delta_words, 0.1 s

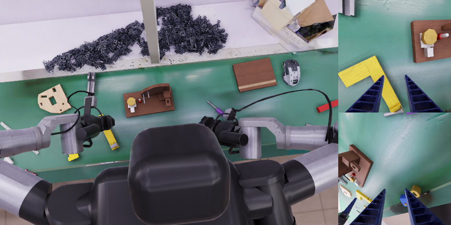R 119 1069 144, -41 87 25, 60 47 -64, 41. L -251 1102 186, 20 92 34, 97 -23 7, 43. Camera 1159, 0 98 20, 100 0 0

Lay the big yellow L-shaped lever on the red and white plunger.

R left 3 down 8 near 21 tipnear 10 cw 12 tipleft 4 close 1 L left 13 up 6 tipnear 15 ccw 8 tipleft 1 open 1
